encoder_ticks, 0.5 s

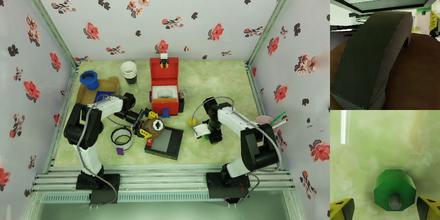R joints 15 86 49 -54 0 -88, 218 -245 48, -3 -1 -100, 97 25 -3, 64. L joints -21 107 64 -58 79 -77, 218 40 153, -39 -90 -19, 91 -41 3, 78. Camera -158 -15 985, 49 0 -87, -1 -100 -1
2222,3027,2600,1432,2053,1042,64,1806,3271,2781,1392,2944,1174,78

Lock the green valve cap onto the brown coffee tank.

2222,3067,2570,1519,2054,1042,64,1806,3271,2781,1392,2944,1174,36
